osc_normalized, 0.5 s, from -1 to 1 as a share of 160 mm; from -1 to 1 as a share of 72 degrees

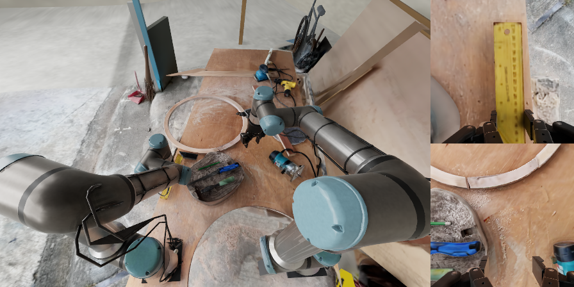R 475 -145 202, 1 1 -100, 34 -94 0, 62. L 407 292 30, 0 0 -100, 26 97 0, 40. Camera -93 63 920, 63 -2 -78, -5 -100 -1

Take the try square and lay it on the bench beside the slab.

[0.001, -0.003, 0.003, 0.000, 0.000, 0.000, -0.41, 0.002, -0.003, 0.002, -0.001, 0.002, -0.001, 1.00]
